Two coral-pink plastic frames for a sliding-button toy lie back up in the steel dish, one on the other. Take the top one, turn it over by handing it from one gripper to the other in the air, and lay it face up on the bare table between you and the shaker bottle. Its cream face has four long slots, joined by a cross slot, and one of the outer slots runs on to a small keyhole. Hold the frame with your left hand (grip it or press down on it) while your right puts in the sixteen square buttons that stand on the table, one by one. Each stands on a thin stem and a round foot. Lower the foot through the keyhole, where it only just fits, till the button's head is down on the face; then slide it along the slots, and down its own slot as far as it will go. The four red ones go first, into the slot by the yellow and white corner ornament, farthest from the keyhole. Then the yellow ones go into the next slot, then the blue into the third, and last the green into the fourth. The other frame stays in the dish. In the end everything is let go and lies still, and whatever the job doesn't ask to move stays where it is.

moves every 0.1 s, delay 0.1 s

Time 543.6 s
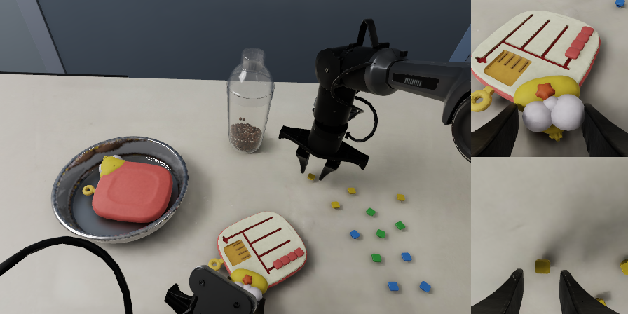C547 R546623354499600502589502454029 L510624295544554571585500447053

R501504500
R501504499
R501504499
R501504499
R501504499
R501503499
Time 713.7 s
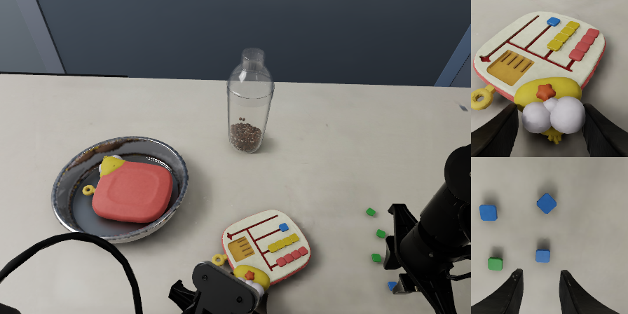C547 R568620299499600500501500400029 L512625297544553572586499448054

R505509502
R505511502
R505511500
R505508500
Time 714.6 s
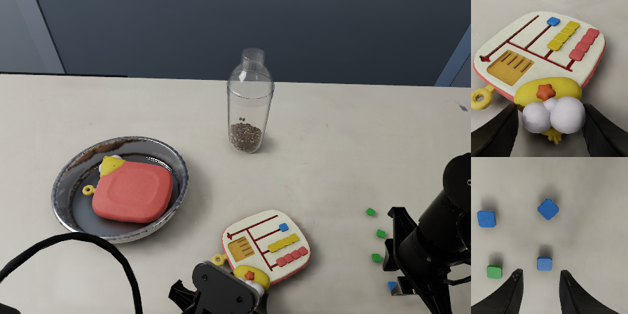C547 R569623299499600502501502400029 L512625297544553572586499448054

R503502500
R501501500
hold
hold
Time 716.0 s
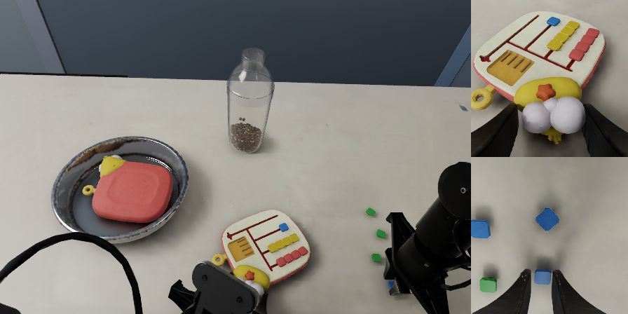C547 R570626299500600502502502400012 L512625297544553572586499448054

R499500500500501500488
R499499500500501500488
R499499500500501500488
R492490507500499501490
R484481514500498501490
R476481521501496502490
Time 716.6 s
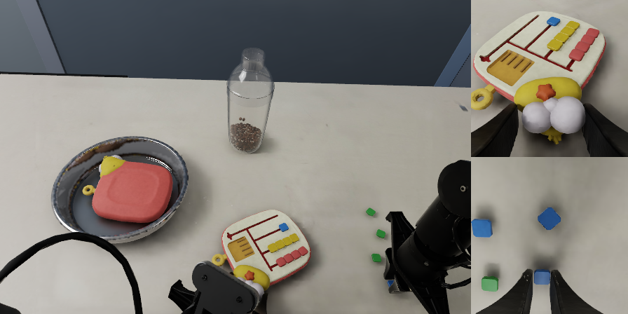C547 R568624301500600501503501400012 L512625297544553572586499448054

R471485522502495502490
R468490522502495502490
R468492521501495502490
R465492520501495502490
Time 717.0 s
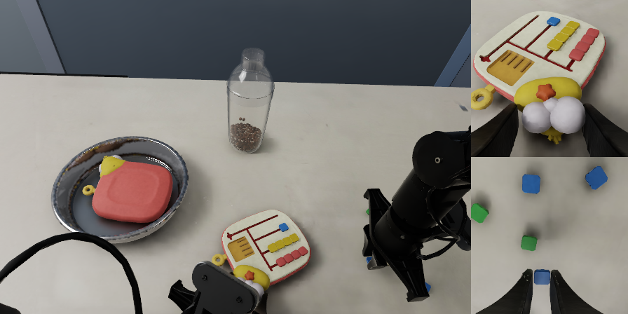C547 R559621309497600504509504400013 L512625297544553572586499448054

R462491519501494502490
R459491518502493503490
R470493512501495502490
R470492510501495502490
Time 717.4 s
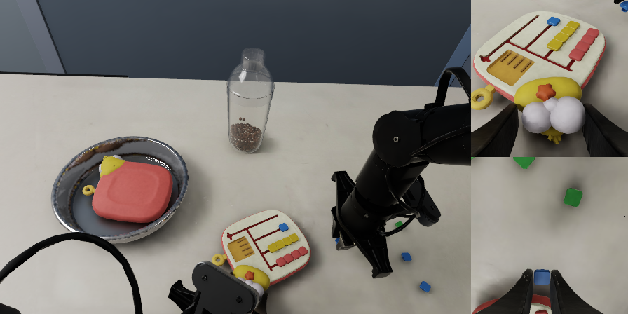C547 R547618315494600506515507401012 L512625297544553572586499448054

R466492509501494502490
R463491510502493502490
R459493509503493503490
R457495508503492503490
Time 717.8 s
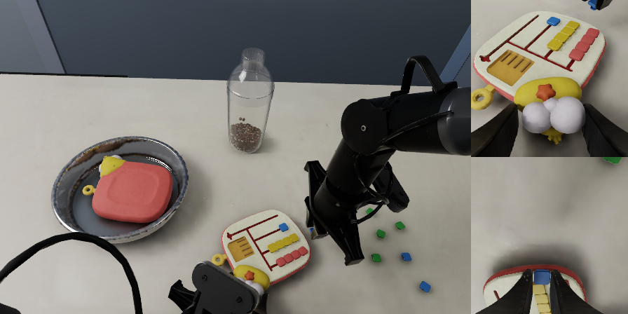C547 R536617318492599508522510403012 L512625297544553572586499448054

R464496506502494503490
R462497505503493503490
R459498504503492503490
R468498502503494503490
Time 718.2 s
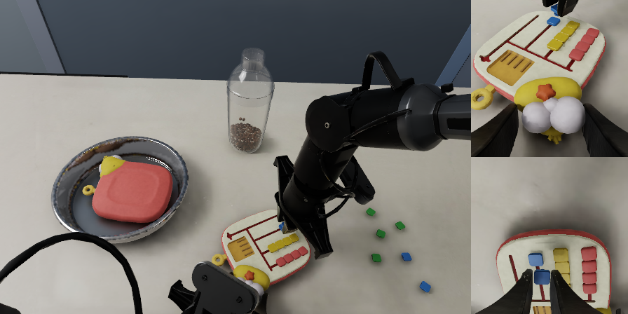C547 R524617320488599509530512405012 L512625297544553572586499448054

R468498502503493503490
R468497502504493503490
R472497503504494503490
R474497502504494503490
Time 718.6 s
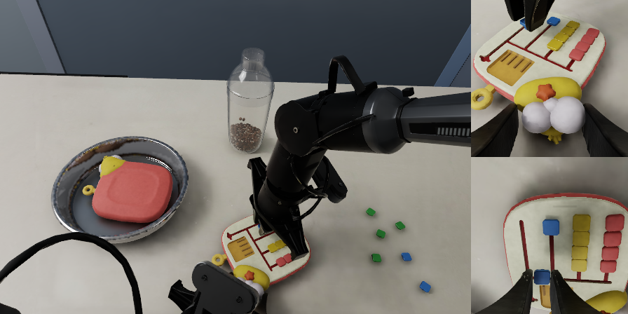C547 R515618319486599510536514408012 L512625297544553572586499448054

R476498501503494503490
R477498501503494503490
R479497501503495503490
R482498502503496503490
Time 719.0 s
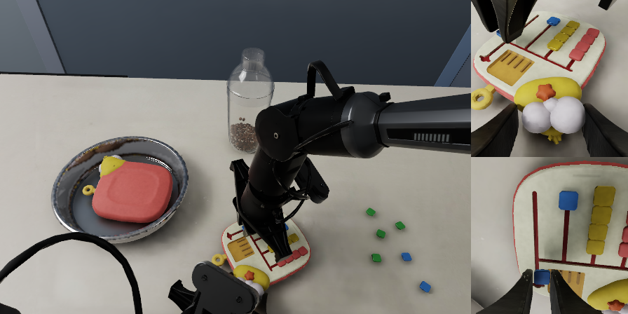C547 R510618319484598510540516410012 L512625297544553572586499448054

R484498502503497502490
R486499502502498502490
R486499501502498502490
R486499501
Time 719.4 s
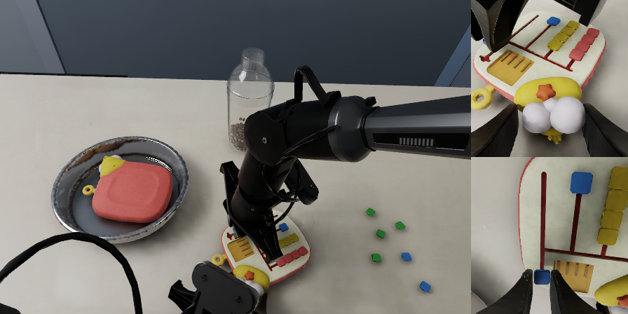C547 R507619318483598511542517411012 L512625297544553572586499448054

R487498502
R490497502
R493496503
R494496502
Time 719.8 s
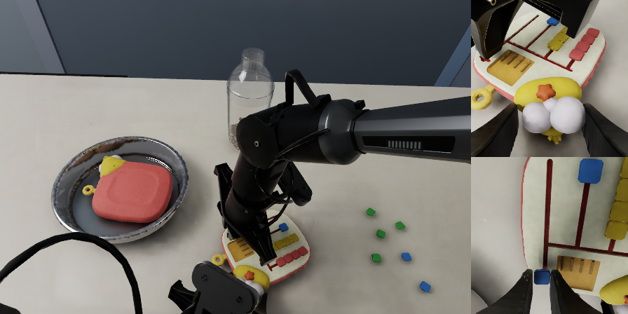C547 R505620318483598511543517411012 L512625297544553572586499448054

R494496502
R494496502
R496497502
R497497502
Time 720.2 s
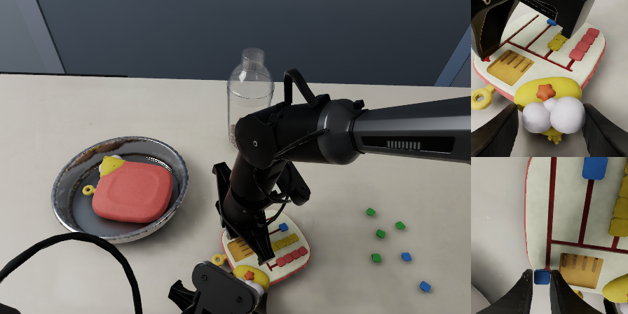C547 R504619319482598512543519412012 L511625297544553572586499448054

R499498501
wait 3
R500501498
R499503496500501500490
R500504496
